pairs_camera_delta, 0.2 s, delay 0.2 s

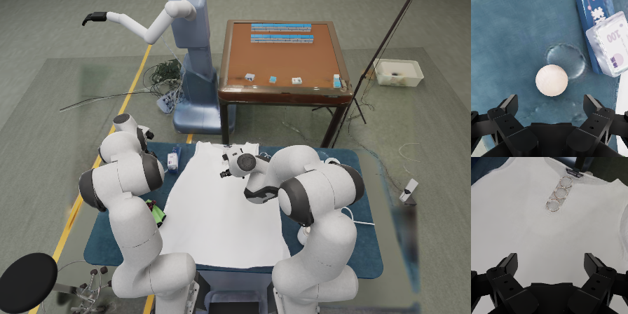R -11 71 1249, -16 16 97, 91 -35 21, 85. L -467 15 1313, 2 53 85, 93 29 -20, 85. Camera 1212, -2 -55 -83

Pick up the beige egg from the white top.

R: position x=+26 y=+21 z=-17 rotation rx=-1.0 ry=+0.5 rz=-0.9 grip=-1 | L: position x=+1 y=+2 z=+9 rotation rx=-1.0 ry=-0.1 rz=-1.1 grip=+1
